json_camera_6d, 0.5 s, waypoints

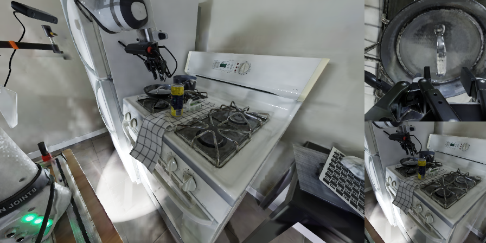R -131 -241 642, 11 71 69, -82 -32 47, 45. Camera 282, 4 -85 -53
{"arm": {"position": [-0.131, -0.241, 0.642], "rotation": [-0.556, 0.623, -0.550, -0.823, -0.324, 0.466], "gripper": 0.045}}

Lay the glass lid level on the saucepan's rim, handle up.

{"arm": {"position": [-0.126, -0.206, 0.681], "rotation": [-0.451, 0.659, -0.602, -0.888, -0.267, 0.374], "gripper": 0.045}}
